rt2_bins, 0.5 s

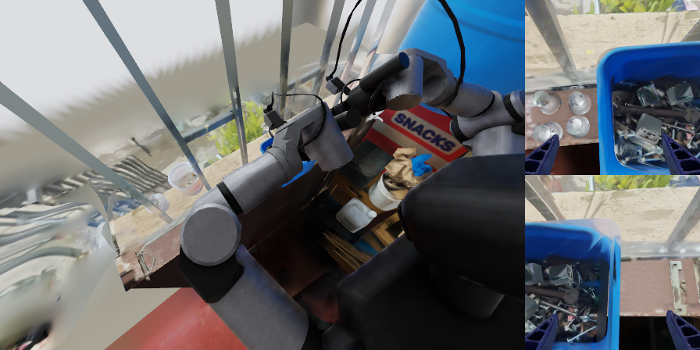R 492 -215 235, 58 14 -80, 15 -99 -6, 80. L 471 6 231, 60 -3 -80, 4 -100 7, 79. Camera 157 239 733, 44 -26 -86, -51 -86 -1

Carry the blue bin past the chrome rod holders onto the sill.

1 128 128 128 128 128 128 57 128 128 128 128 128 128 57
